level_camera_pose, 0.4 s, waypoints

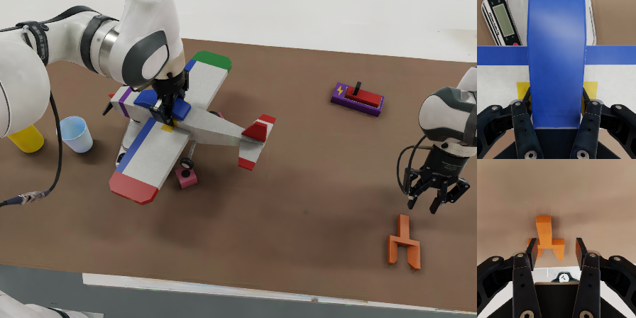R 462 790 319, -11 87 -47, 98 0 -22, 50. L -146 706 529, 0 100 0, 39 0 92, 57. Camera 856, 2 87 49, 100 -2 0
R615698330489587453598500478050 L464676382500600500539500592057

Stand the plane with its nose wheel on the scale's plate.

R616698330489587453598500478050 L464677383499600500539501592017
